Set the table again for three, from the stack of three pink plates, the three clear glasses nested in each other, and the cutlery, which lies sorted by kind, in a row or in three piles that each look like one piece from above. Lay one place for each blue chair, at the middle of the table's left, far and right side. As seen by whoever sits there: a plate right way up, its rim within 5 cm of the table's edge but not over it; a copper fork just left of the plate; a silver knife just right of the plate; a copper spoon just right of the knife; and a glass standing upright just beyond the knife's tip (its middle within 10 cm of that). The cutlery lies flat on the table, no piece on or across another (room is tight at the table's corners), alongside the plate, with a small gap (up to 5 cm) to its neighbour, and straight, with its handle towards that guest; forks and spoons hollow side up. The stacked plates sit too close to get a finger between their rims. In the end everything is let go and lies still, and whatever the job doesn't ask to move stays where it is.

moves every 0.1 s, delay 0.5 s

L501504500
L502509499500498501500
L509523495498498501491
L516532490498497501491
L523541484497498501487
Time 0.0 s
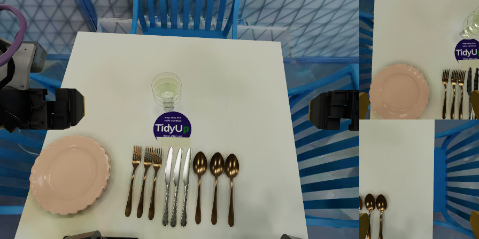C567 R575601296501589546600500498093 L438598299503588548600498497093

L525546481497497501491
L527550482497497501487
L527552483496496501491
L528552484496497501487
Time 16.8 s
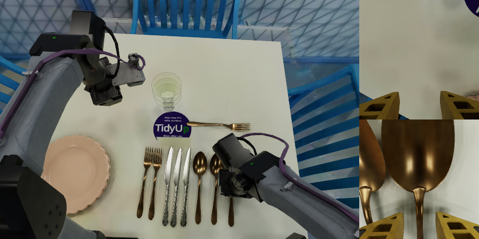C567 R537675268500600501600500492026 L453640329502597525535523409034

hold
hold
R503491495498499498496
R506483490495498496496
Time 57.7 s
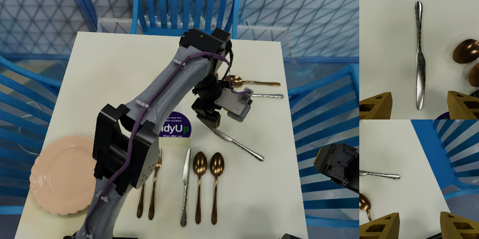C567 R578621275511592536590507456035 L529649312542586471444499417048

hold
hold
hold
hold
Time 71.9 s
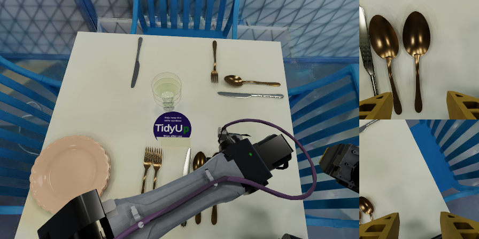C567 R578617274514590541588508453035 L525654274503599511599498490047

L497500499
hold
hold
hold
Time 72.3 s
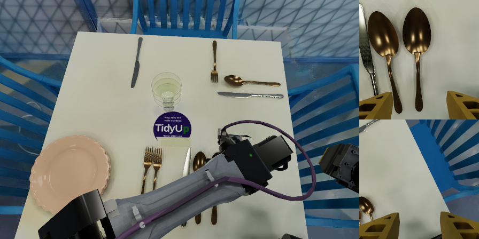C567 R578617274514590541588508453035 L525654274503599510599499489047

hold
L501498501
hold
L501498501
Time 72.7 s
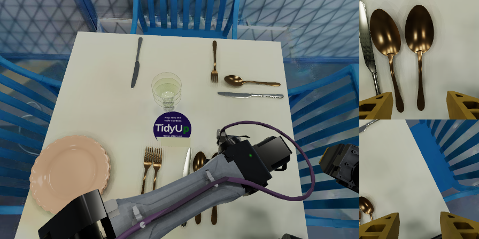C567 R578617274514590541588508453035 L524655273501600510599500489047

L501498501
L501498501
L505505500499500498500
L509511500497500496500
L510528498494500496484
L510545497492500496484
L507552499493500498486
L507550501495499498494
L506536504497499498500
L505526505499499498500
L504516506
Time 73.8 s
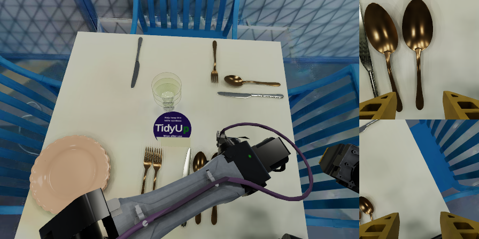C567 R578617274514590541588508453035 L525658272502600506599499489035

L503510507
L503507507
L503507506
L502507506
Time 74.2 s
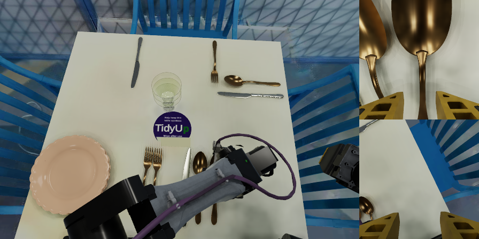C567 R578617274514590541588508453035 L524672269498600500599502489026

L502507506
L501506505
L501504503
L501502501
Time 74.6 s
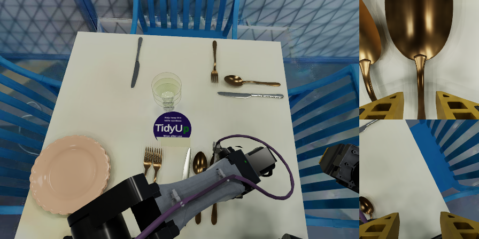C567 R578617274514590541588508453035 L524673269499600500599501489026

hold
hold
hold
hold
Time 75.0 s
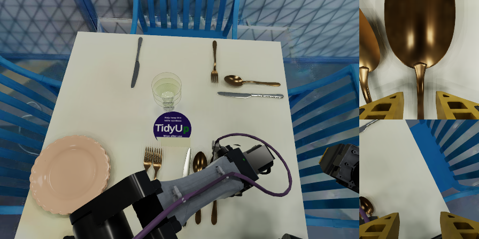C567 R578617274514590541588508453035 L524675271500600500600500491026

L499500499500500500474
L499500499500500500474
L500500500500500500492
L500499500500500500495
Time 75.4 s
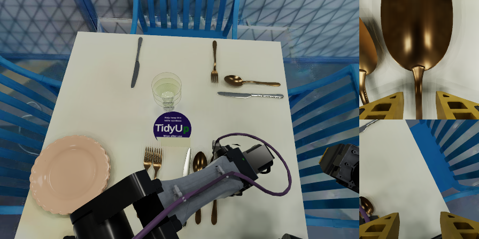C567 R578617274514590541588508453035 L525675271500600500600500490026

L500499500500500500495
L500500500500500500495
L495491497499500503495
L490483495497500505495
